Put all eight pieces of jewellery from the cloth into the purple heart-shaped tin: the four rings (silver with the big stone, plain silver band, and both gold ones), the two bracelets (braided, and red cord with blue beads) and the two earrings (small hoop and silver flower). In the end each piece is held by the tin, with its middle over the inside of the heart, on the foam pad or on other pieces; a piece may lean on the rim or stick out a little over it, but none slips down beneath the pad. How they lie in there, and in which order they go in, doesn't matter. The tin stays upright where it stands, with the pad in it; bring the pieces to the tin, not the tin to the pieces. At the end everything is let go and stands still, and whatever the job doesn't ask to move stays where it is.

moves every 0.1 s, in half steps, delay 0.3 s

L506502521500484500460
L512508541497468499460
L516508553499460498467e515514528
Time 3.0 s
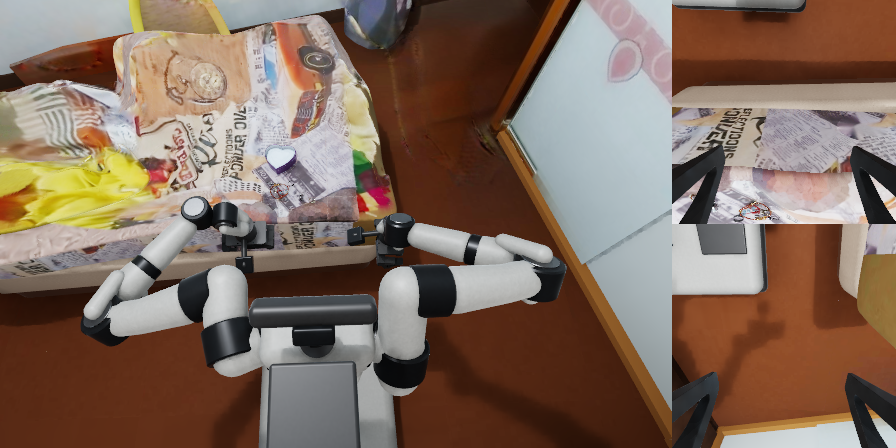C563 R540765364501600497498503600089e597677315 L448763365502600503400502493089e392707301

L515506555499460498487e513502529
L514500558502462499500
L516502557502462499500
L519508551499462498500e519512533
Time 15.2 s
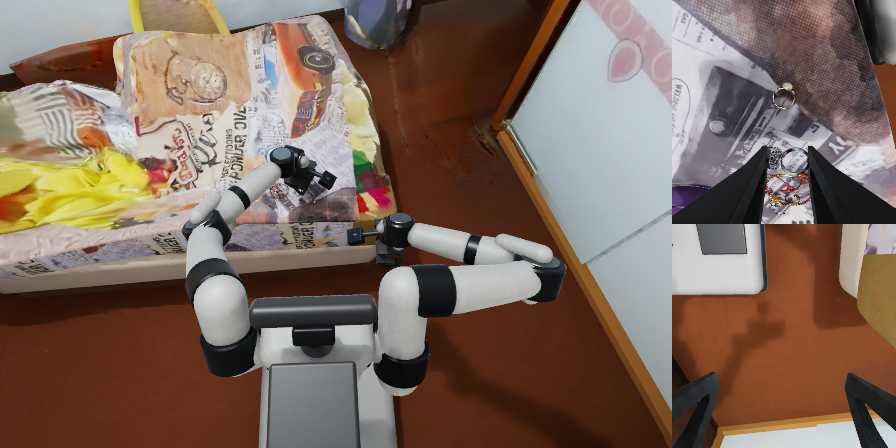C563 R540765364501600497498503600089e597677315 L479777421502600495462496407028e436700347

L500496500
hold
hold
hold
hold
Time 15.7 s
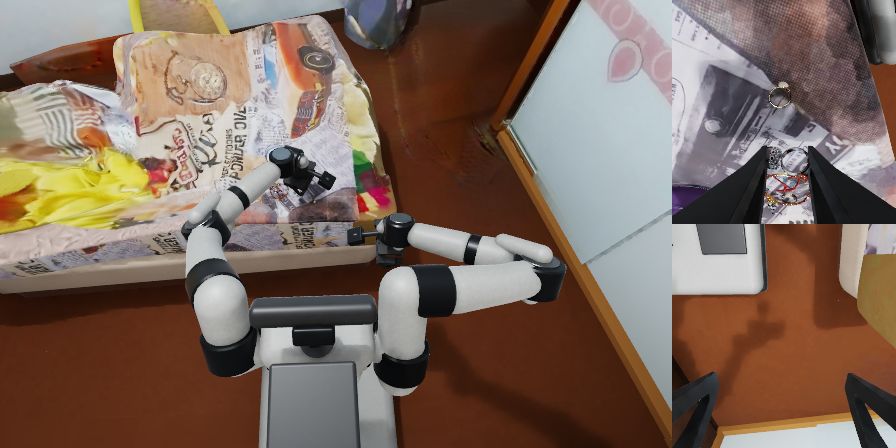C563 R540765364501600497498503600089e597677315 L479777421502600494462495407028e435700347

hold
L492490524513492498500
L484480548526482498500
L475480565532478497500
L471486566532480497500
L469490567532480497500
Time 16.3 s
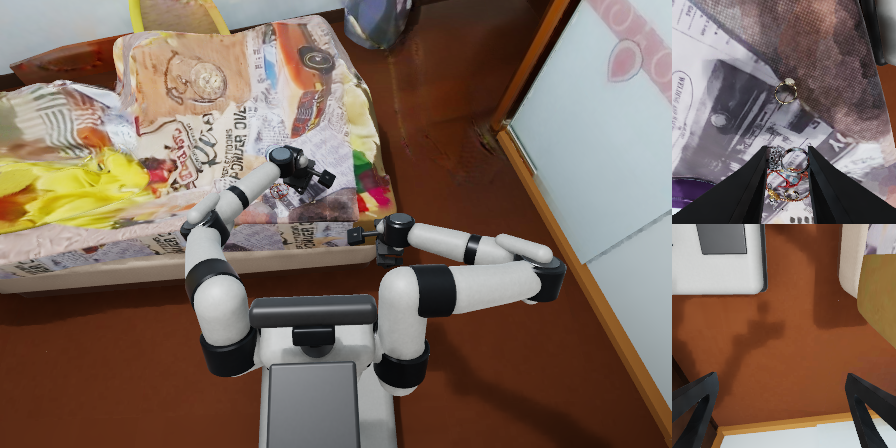C563 R540765364501600497498503600089e597677315 L478775424503600501468502405028e434699346

L468500564530480498500
L468504561529480496500
L468506561531478495500
L477508561531478495500
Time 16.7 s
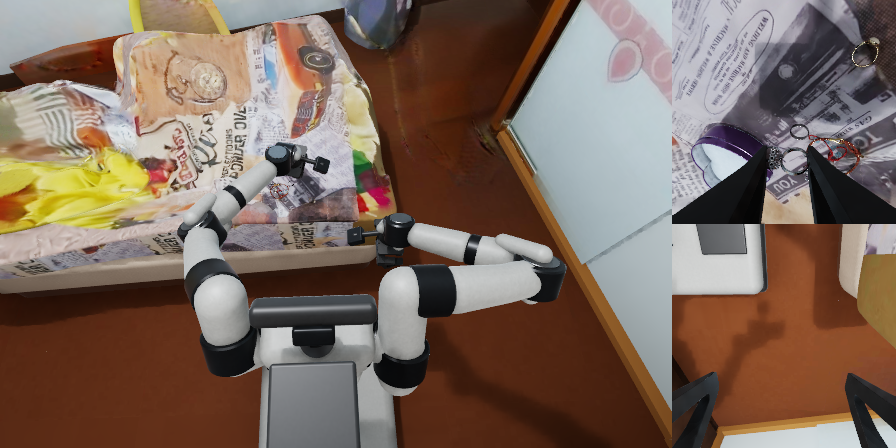C563 R540765364501600497498503600089e597677315 L472772438503597525481525405028e434701346

L479512560529480496500
L480518553523484497500
L483520542517490498500
L492516533513494498500
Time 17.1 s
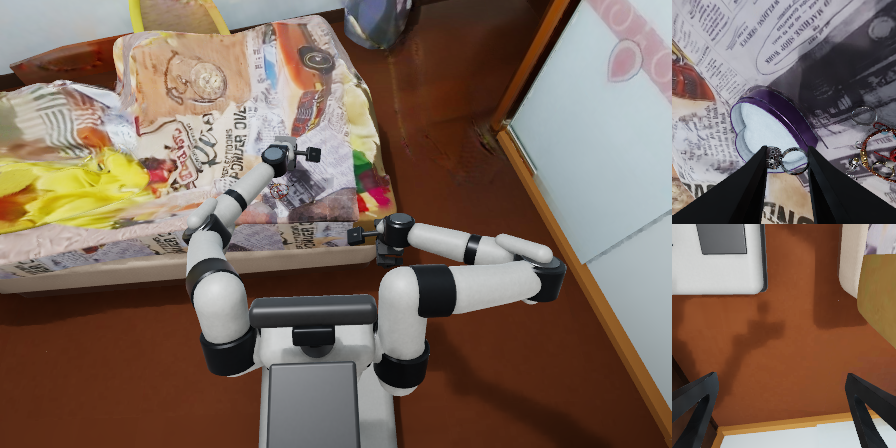C563 R540765364501600497498503600089e597677315 L465772451500589545497545411028e436704346

L500512522508496498500
L504514516
L505518513
L503520510
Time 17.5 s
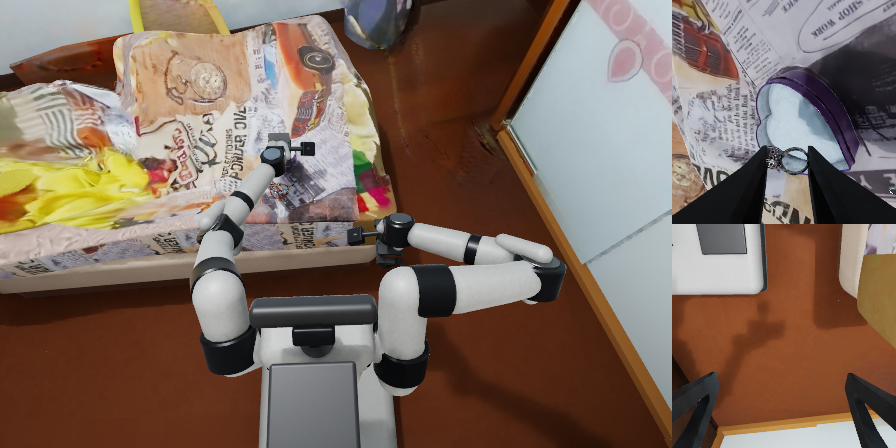C563 R540765364501600497498503600089e597677315 L460775458496585553503553415028e442707348

L505518506
L507514505
L507514505
L505514504
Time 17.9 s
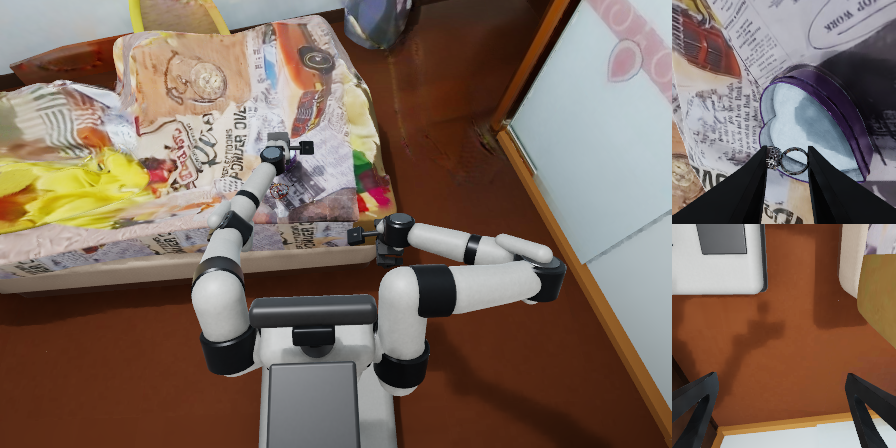C563 R540765364501600497498503600089e597677315 L459777460496584553504554416028e447707350

L508514503
L508516503
L507514501
L509514495499502498514
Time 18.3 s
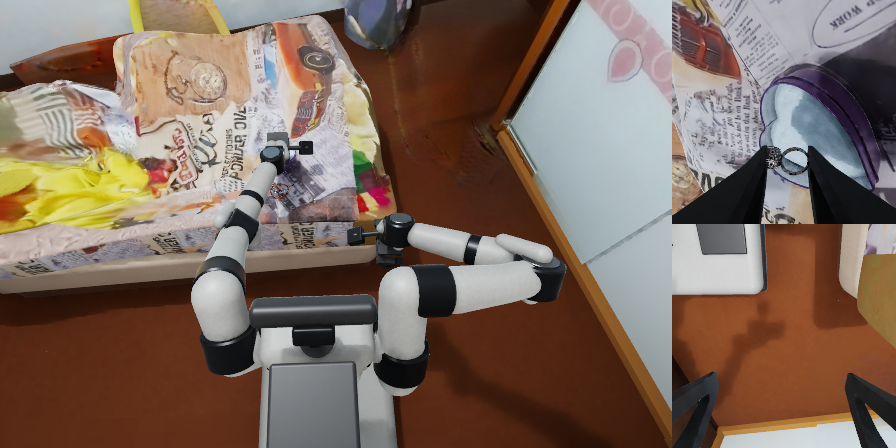C563 R540765364501600497498503600089e597677315 L459779461496584554504554416028e450707351

L509510495499502498510
L506508495499502498505
L504508495
L501506497
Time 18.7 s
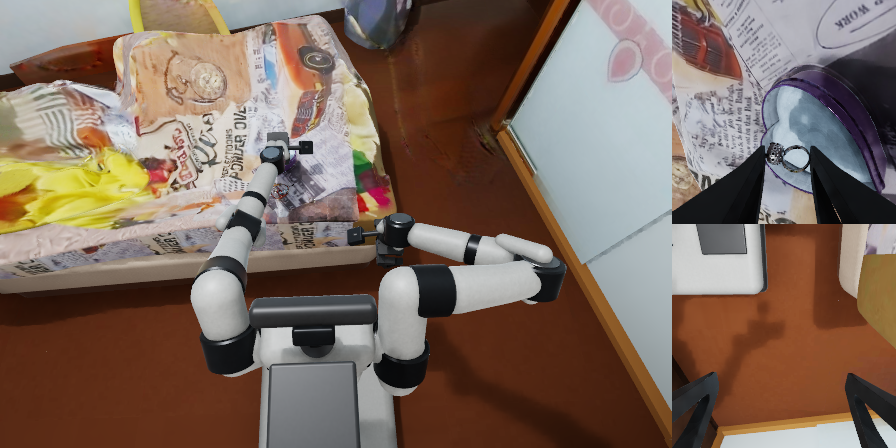C563 R540765364501600497498503600089e597677315 L459779462497584554504555416038e452708351

hold
hold
hold
hold
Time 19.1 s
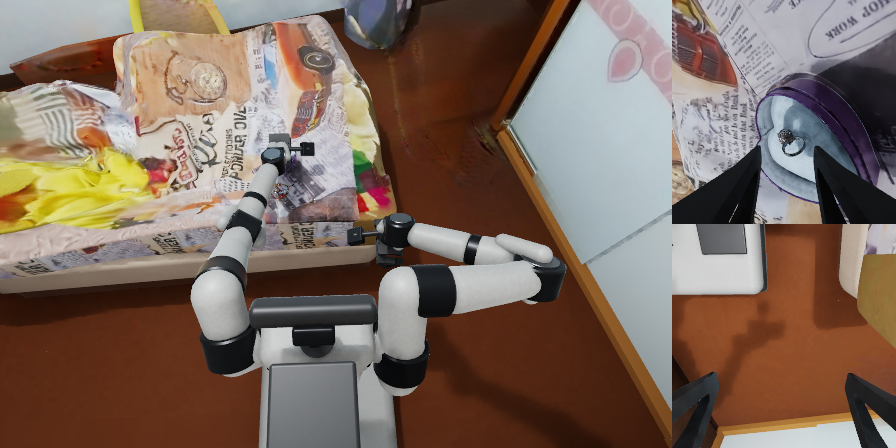C563 R540765364501600497498503600089e597677315 L460780461498584554503554416037e452708351

hold
L500482504
L498460510
L508450494495504503494
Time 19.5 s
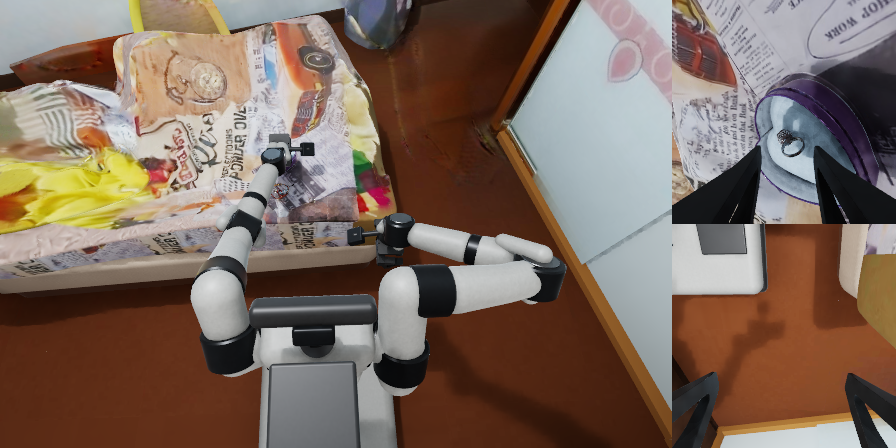C563 R540765364501600497498503600089e597677315 L460780461498584554504554416037e451707351

L505468484493504504494
L511470469491508505500
L502480472493506504500
L512486462488512504500e452494486
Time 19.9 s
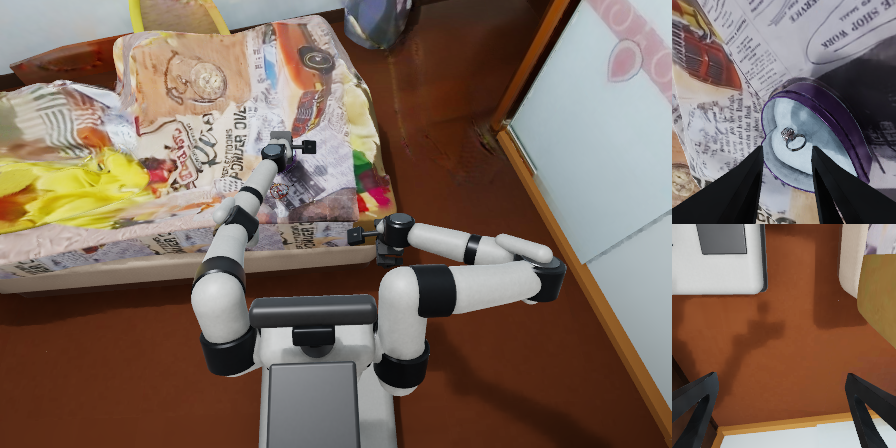C563 R540765364501600497498503600089e597677315 L464775459500586551500551414030e448703350

L524488450482516505500e455494487
L525494451484516504500
L525498453484516504500
L530500444480518506500
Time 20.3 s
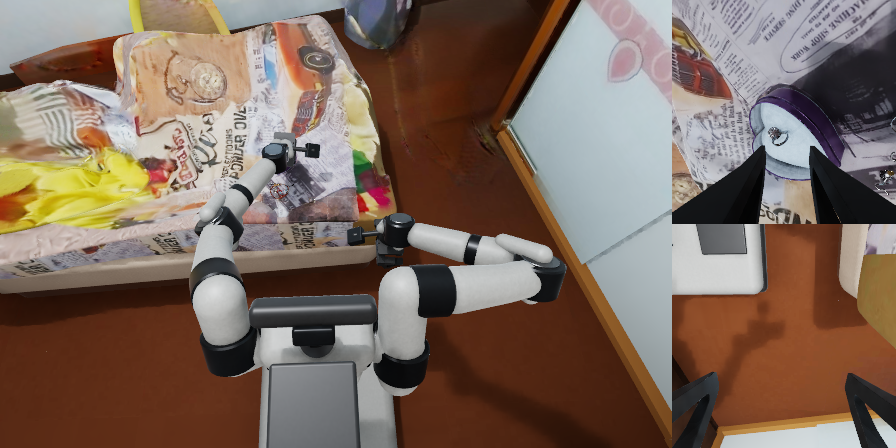C563 R540765364501600497498503600089e597677315 L467773451501590543491543410030e440700348

L527500452482516505500
L532500452481518503500
L533504445479520504500
L532506452484518504500
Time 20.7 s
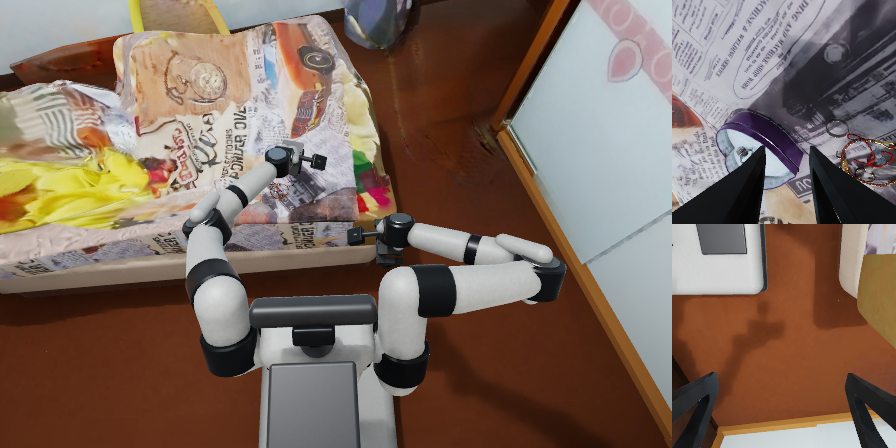C563 R540765364501600497498503600089e597677315 L473774440503595531479531407030e436698347

L532510452484518504500
L531512451482518505500
L530512453484518504500
L522504473489510501500
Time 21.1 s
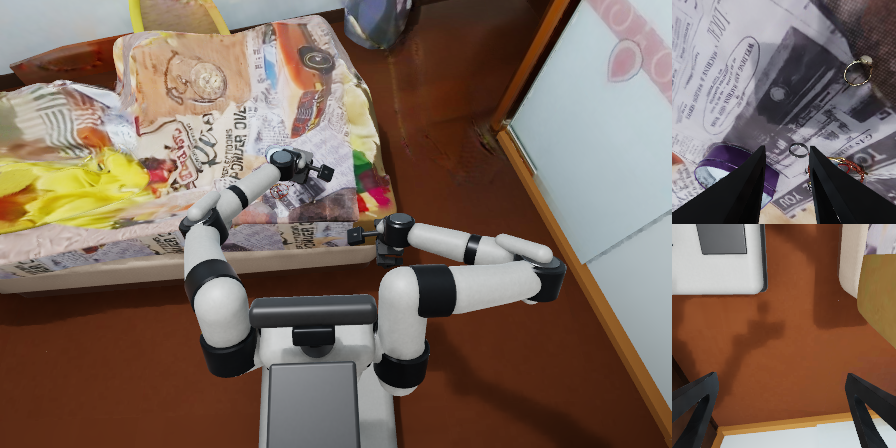C563 R540765364501600497498503600089e597677315 L479776431504598519467519408030e435697346

L519508479492510502500
L518512482492510502500
L520516478490510503500
L512514485492508502500
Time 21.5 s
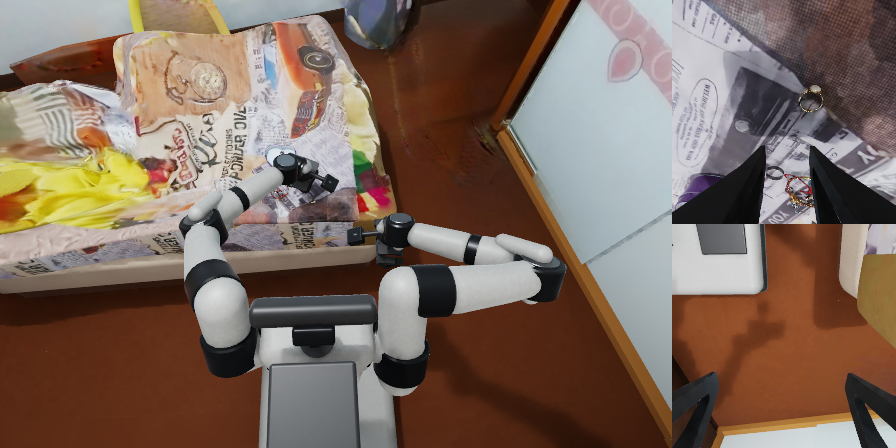C563 R540765364501600497498503600089e597677315 L482779424503599511459511409030e435697346

L511514486494508501500
L507512487495506503500
L508510489495504503500
L508510489495504503500
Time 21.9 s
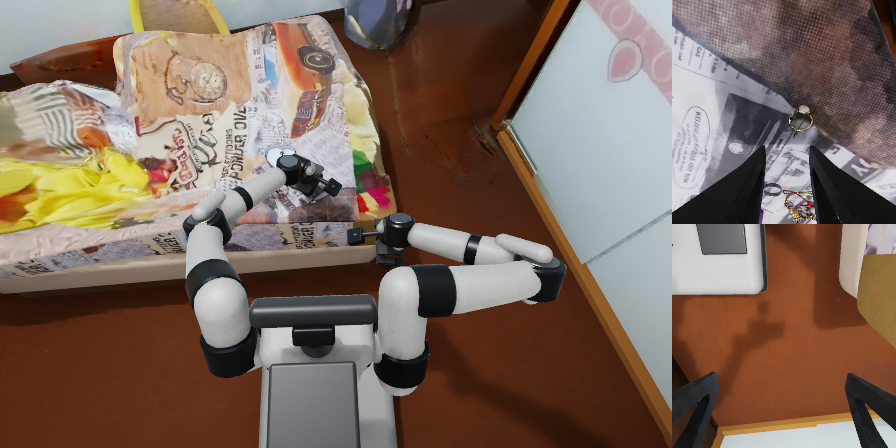C563 R540765364501600497498503600089e597677315 L485781422503600506454507412030e437697347

L508510489496504502500
L508510489496504502500
L508508489496504500500
L507504492
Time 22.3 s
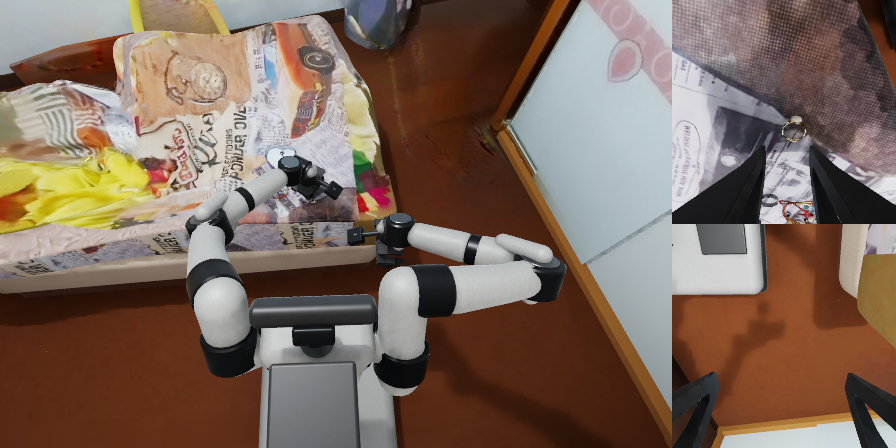C563 R540765364501600497498503600089e597677315 L485782420502600503452504412030e438698347

L504502495
L504500498
L505500497
L505500497
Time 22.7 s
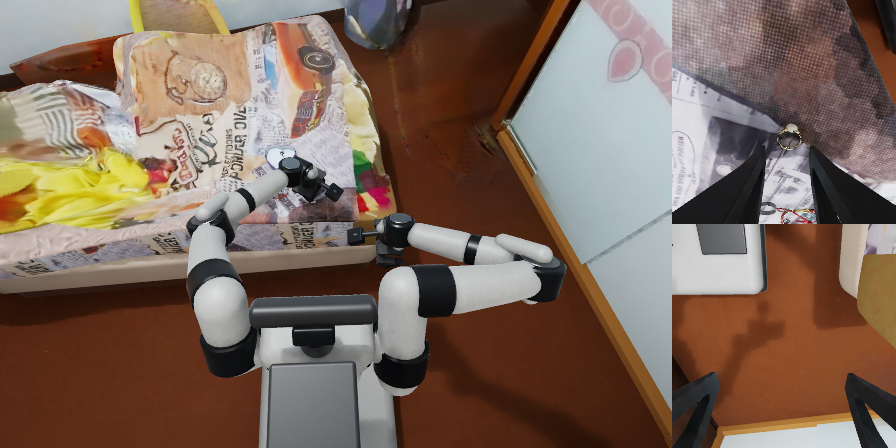C563 R540765364501600497498503600089e597677315 L486783419502600502451503413030e438699347

hold
hold
hold
L503510496499502503500
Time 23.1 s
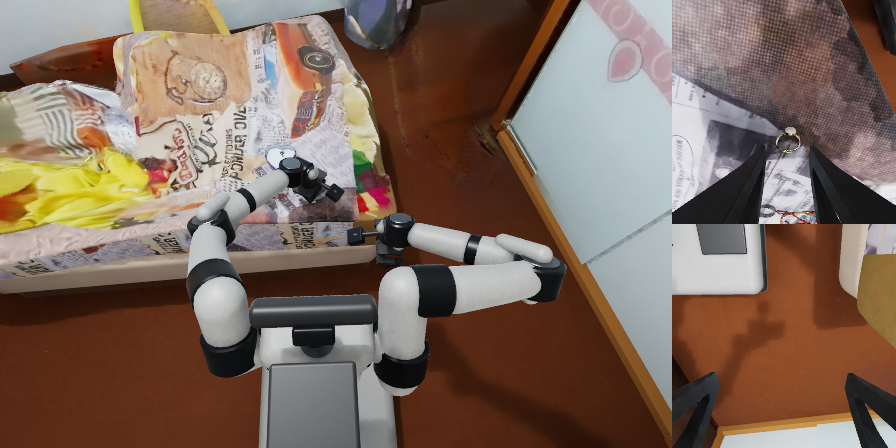C563 R540765364501600497498503600089e597677315 L486784419502600501451502413030e439699347

L504522495497500504500
L505522497
L503518496
L498508501
L498508501
L497508499500500500483
